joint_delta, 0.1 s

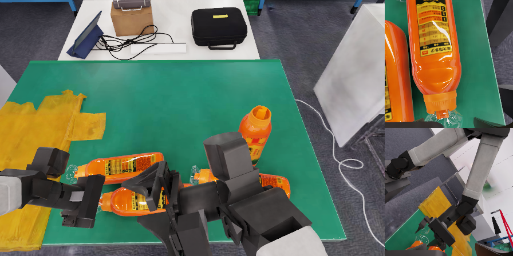R joints 22 73 57 -30 -72 -99, 236 6 311, -16 96 -22, 54 27 79, 74. L joints -4 99 50 -31 29 90, 304 186 56, 12 -50 -86, -98 6 -17, 74. Camera 108 -92 715, 58 0 -81, 2 -100 1

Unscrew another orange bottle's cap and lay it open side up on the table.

L498501475579490456499
